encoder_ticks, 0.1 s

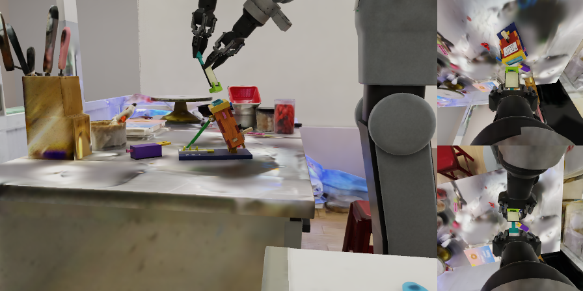R joints -123 -74 89 90 16 15 -67, 514 -43 285, 20 -3 -98, 21 98 2, 34. L joints 125 75 -83 -122 25 18 56, 479 -35 250, 67 -17 -72, 24 97 0, 53. Camera 256 1110 236, 17 -97 -18, -99 -17 0
654,1203,3055,3078,2228,2216,1283,34,3470,2902,1105,662,2331,2255,2686,53

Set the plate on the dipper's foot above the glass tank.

654,1203,3055,3078,2228,2216,1283,0,3475,2902,1105,660,2335,2258,2687,13
